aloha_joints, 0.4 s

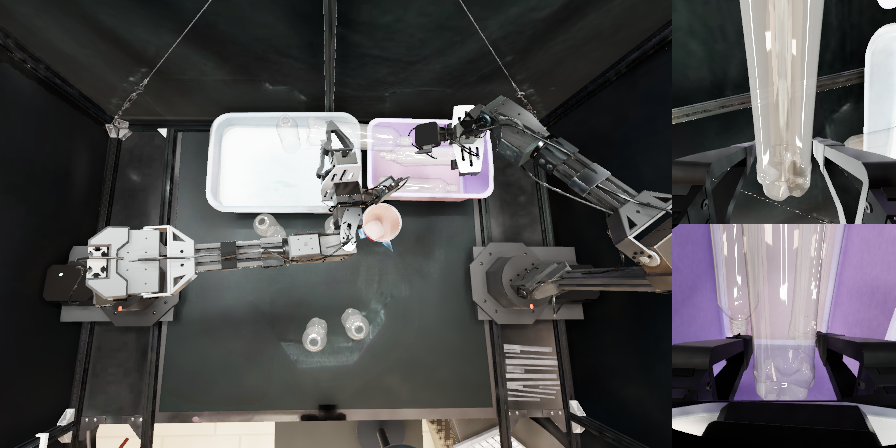R joints -57 -2 22 -6 69 -56, 300 -304 127, 4 -5 -100, 100 3 4, 50. L joints 6 32 -17 86 89 -3, 275 1 282, 99 9 -11, -13 18 -98, 50. Camera -2 0 857, 18 -3 -98, 0 -100 3
[0.098, 0.556, -0.304, 1.505, 1.549, -0.045, 0.75, -0.992, -0.042, 0.379, -0.104, 1.204, -0.983, 0.74]

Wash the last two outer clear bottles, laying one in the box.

[0.074, 0.701, -0.506, 1.605, 1.555, -0.167, 0.38, -1.015, 0.063, 0.475, -0.078, 1.044, -0.953, 0.38]
